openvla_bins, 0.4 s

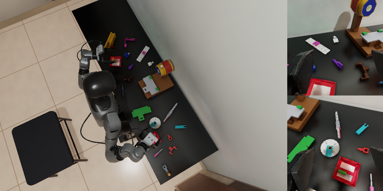R 55 219 1043, 52 -45 73, 76 64 -14, 80. L -196 -258 1200, 97 -3 25, 11 93 -35, 80. Camera 1257, 0 -28 -96

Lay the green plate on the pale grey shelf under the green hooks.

124 124 141 127 124 109 160 128 128 128 128 128 128 255
